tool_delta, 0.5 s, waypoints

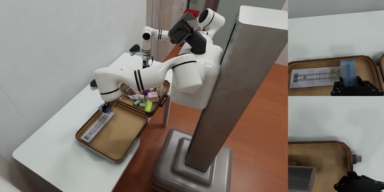R 13 843 1067, -1 100 1, 47 0 88, 6. L -213 795 683, -31 93 19, 53 0 85, 39. Camera 894, 0 71 70, 100 0 0

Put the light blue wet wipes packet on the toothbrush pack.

R500500500500500500494 L485490543501500496488
